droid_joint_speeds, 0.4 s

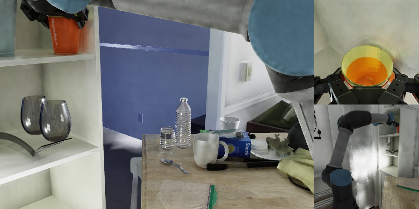R joints -167 -67 56 -110 -145 54, 709 96 505, 47 -73 -50, -84 -54 0, 73. Camera 22 606 501, 60 -77 -24, -79 -61 0

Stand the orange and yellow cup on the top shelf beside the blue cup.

[0.03, -0.02, 0.02, 0.03, -0.02, 0.04, 0.00]
